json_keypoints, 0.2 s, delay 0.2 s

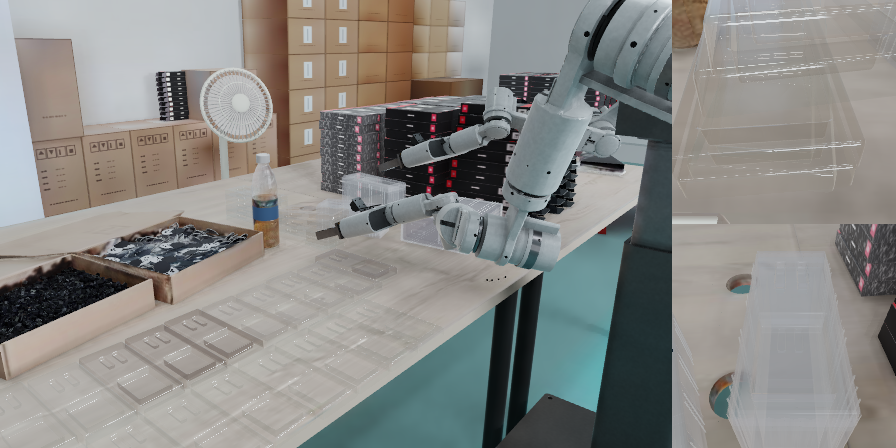R 688 -107 166, 92 -7 -39, -8 -100 0, 94. L 672 152 51, 92 -1 -40, 0 -100 1, 94. Camera -178 1105 478, 63 -71 -31, -75 -67 0
{"right": {"points": [578.1, -98.1, 212.8, 692.6, -49.7, 165.9, 683.7, -163.4, 165.3]}, "left": {"points": [562.0, 153.3, 98.8, 671.9, 95.5, 51.5, 672.5, 209.4, 50.8]}}

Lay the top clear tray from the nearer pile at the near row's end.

{"right": {"points": [579.6, -97.5, 214.4, 694.2, -50.0, 167.2, 684.9, -163.2, 167.2]}, "left": {"points": [571.0, 151.5, 117.8, 682.8, 95.3, 73.1, 681.8, 209.3, 72.8]}}
